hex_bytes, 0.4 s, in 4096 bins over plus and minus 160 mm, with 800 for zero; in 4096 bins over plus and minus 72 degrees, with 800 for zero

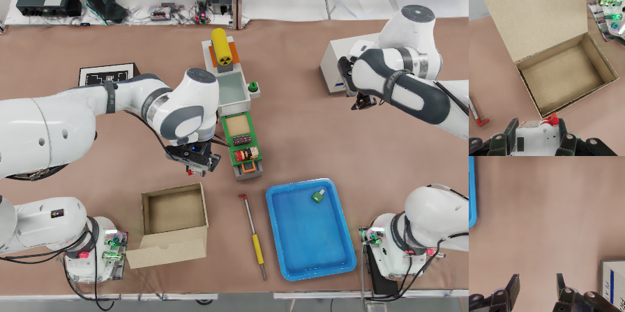R 383 800 497, 0 100 0, -19 0 98, 44. L -132 837 268, -16 92 -35, -95 -5 29, 45. Camera 1053, -1 94 35, 100 1 0

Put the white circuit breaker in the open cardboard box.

8008008008008008007AEA2188ED757DE7DF903F19
